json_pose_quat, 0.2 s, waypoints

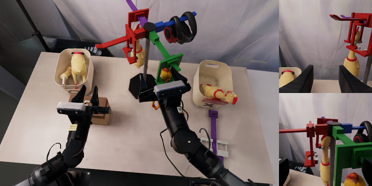R 348 -34 451, 94 33 -5, 33 -94 0, 99. L 303 196 384, 100 0 0, 0 -100 1, 36. Camera 53 10 902, 44 2 -90, 9 -100 2
{"right": {"position": [0.348, -0.034, 0.451], "rotation": [0.118, -0.714, -0.122, -0.679], "gripper": 0.099}, "left": {"position": [0.303, 0.196, 0.384], "rotation": [0.004, 0.707, 0.006, 0.707], "gripper": 0.036}}

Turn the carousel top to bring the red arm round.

{"right": {"position": [0.363, -0.066, 0.452], "rotation": [0.150, -0.704, -0.158, -0.676], "gripper": 0.100}, "left": {"position": [0.302, 0.197, 0.386], "rotation": [0.005, 0.705, 0.008, 0.709]}}
